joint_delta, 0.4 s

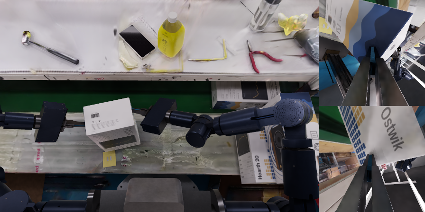R joints 15 92 138 98 146 25 -8, 393 95 371, 29 87 -40, -81 45 37, 0. L joints 32 35 -52 -98 68 -79 104, 330 302 374, 13 -78 -61, 59 -44 68, 0. Camera 74 -10 1261, 36 0 -93, 0 -100 0

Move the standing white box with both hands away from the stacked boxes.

R490537509467502494506500 L518479478534478475547500
